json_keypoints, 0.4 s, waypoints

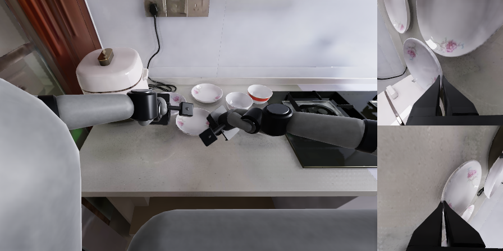R 489 -18 46, 42 43 -80, 57 57 60, 2. L 530 153 80, 58 -3 -81, -81 5 -58, 5. Base. Camera 64 62 498, 70 0 -71, 0 -100 0
{"right": {"points": [438.8, -69.2, 142.6, 482.3, -24.3, 39.5, 495.0, -11.5, 52.9]}, "left": {"points": [461.0, 157.1, 178.0, 520.4, 153.6, 73.1, 540.5, 152.3, 87.4]}, "base": [0.0, 0.0, 0.000]}

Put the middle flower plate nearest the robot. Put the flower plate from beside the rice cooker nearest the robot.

{"right": {"points": [420.8, -94.5, 151.7, 462.9, -47.3, 49.3, 473.5, -35.1, 61.2]}, "left": {"points": [419.0, 171.0, 179.8, 481.5, 166.8, 76.9, 497.6, 165.4, 88.7]}, "base": [-0.2, 0.1, 0.000]}
